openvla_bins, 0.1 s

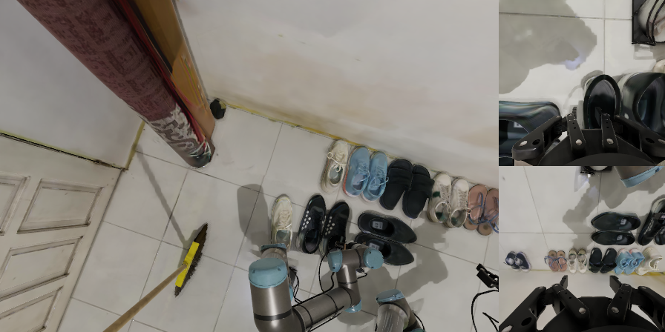R 874 375 1010, 17 -33 93, -95 -30 6, 88. L 455 390 1357, -4 13 99, -95 -32 0, 44. Camera 1481, 0 -15 -99

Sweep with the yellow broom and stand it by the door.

128 128 128 128 128 128 255 122 116 114 130 124 118 243
